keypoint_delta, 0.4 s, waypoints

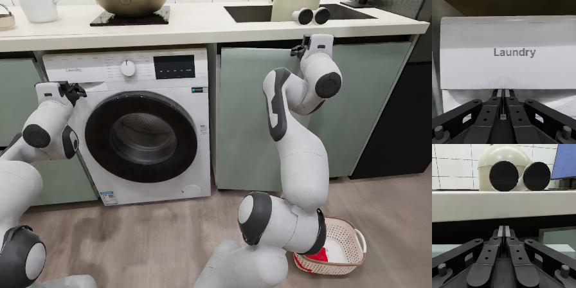R 329 283 938, 9 -1 100, 100 0 -9, 2. L -540 410 871, -13 0 99, 99 0 13, 2. Camera 1157, 0 62 78, 100 0 0

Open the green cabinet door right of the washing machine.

R481500454531506498522506495 L501497493496500500504500501
